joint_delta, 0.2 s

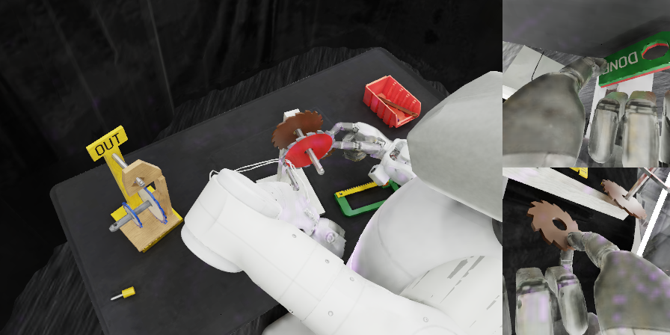R joints 0 -37 61 93 -59 -11 19, 439 -140 149, 37 93 8, -90 33 29, 0, tips -36 -91 190, -38 -97 192, -24 -78 98, -3 -82 92, 18 -87 80. L joints 102 -16 -60 98 -138 -43 35, 225 67 31, -6 -6 -100, -69 -72 9, 4, tips -39 86 191, -40 97 191, -25 75 101, -5 78 96, 15 81 86. Camera 65 416 960, 44 -35 -83, -61 -80 1

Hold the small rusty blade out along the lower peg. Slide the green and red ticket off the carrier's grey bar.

Rt500500500i500500500 L499526474487499481468496i500500500r500500500
